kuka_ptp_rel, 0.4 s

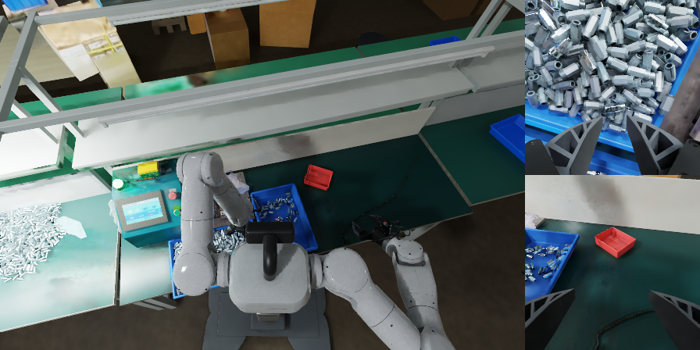R joints 5 50 -30 -121 51 8 34, 262 -407 221, 76 33 -56, 39 -92 -1, 80. L joints 149 89 -108 -122 45 -10 -11, 262 118 87, 0 -1 -100, 81 59 0, 35. Camera -166 8 1314, 52 2 -85, 1 -100 -1

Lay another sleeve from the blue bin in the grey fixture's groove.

L: PTP_REL {A1 4.61, A2 -1.55, A3 2.48, A4 5.35, A5 3.79, A6 -0.29, A7 6.33}
L: GRIP(35.1)
